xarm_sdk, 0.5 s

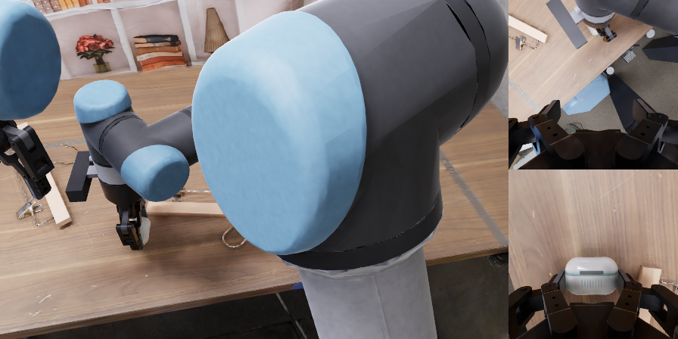R 434 145 54, -1 0 -100, 99 -15 -1, 58. L 327 249 322, 0 -1 -100, -67 -75 1, 85. Camera -114 43 726, 69 -14 -71, -20 -98 0
right.set_servo_cartesian([434.4, 144.5, 54.2, -179.6, 0.1, 81.5])
right.set_gripper_position(578)
left.set_servo_cartesian([327.2, 249.2, 321.8, 179.5, -0.4, -41.8])
left.set_gripper_position(849)

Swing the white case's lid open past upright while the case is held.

right.set_servo_cartesian([476.3, 16.8, 119.6, -179.7, -21.3, 81.4])
right.set_gripper_position(180)
left.set_servo_cartesian([386.5, 180.1, 294.0, 179.4, -6.9, -53.8])
left.set_gripper_position(597)
